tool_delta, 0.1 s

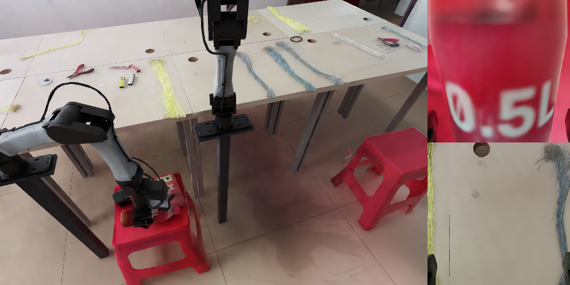R -4 293 913, -11 88 46, 96 -2 28, 98. L -278 864 431, -4 100 0, 20 1 -98, 98. Camera 597, -1 73 68, 100 2 0

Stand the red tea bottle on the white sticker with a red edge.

L508501512499503498500
